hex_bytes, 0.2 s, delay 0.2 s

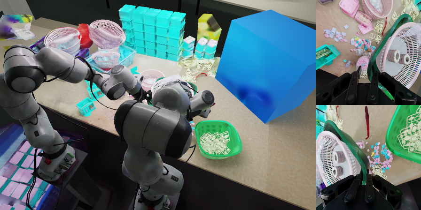R 154 915 721, -20 88 43, 35 47 -81, 12. L -63 909 795, 39 91 14, 85 -42 30, 37. Camera 1117, 0 76 65, 100 0 0

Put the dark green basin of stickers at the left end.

800800800800800800FFF8007FE7FB8028027F9FED
